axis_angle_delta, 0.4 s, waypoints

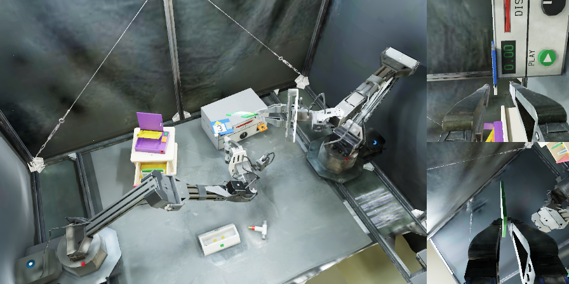R 67 -135 352, 52 85 -11, -57 25 -78, 5. L 172 -88 118, 99 -12 -1, -1 0 -100, 23. Camera -480 242 1075, 56 -24 -80, -39 -92 0

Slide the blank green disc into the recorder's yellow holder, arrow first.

right position: 1.3 3.5 -0.8; rotation: -0.21 -0.08 0.97 20.2; gripper: 0.0
left position: -9.3 3.6 4.5; rotation: -0.38 0.51 -0.77 11.9; gripper: 3.3
